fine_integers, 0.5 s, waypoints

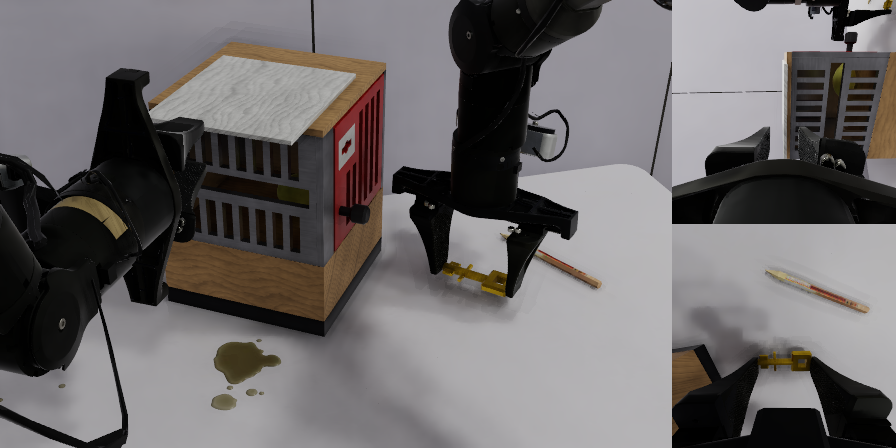R 440 -255 23, -1 0 -100, -76 -65 0, 65. L 411 0 196, 80 -60 -2, -2 1 -100, 26. Camera -233 103 509, 82 -27 -50, -32 -95 0
43966,-25482,2325,-28562,13079,122,6537,41102,15,19621,-8434,16827,-16551,2598

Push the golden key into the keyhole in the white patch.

44077,-25589,2062,-28624,13108,-28,8204,41116,35,19623,-8434,16825,-16553,2634
